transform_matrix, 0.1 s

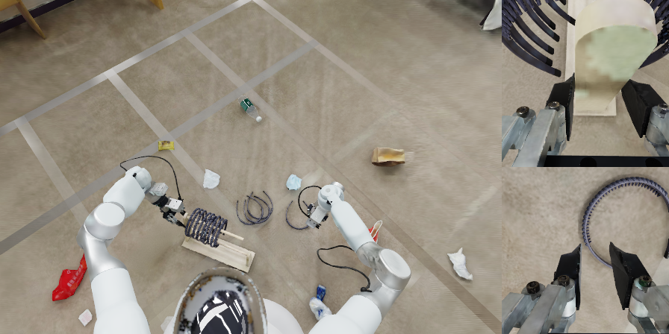R 516 -325 104, 3 5 -100, 55 83 6, 23. L 456 232 164, -33 -56 -76, -93 34 16, 38. Camera 57 -30 1510, 45 0 -89, 3 -100 2
right matrix: -0.832 0.554 0.031 0.516 0.555 0.830 0.053 -0.325 0.003 0.061 -0.998 0.104; gripper: 0.023
left matrix: -0.165 -0.929 -0.332 0.456 -0.757 0.335 -0.561 0.232 0.633 0.158 -0.758 0.164; gripper: 0.038

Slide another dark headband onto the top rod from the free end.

right matrix: -0.850 0.526 0.020 0.518 0.527 0.850 0.027 -0.331 -0.003 0.034 -0.999 0.098
left matrix: -0.165 -0.929 -0.332 0.456 -0.757 0.335 -0.561 0.232 0.632 0.159 -0.759 0.164; gripper: 0.000
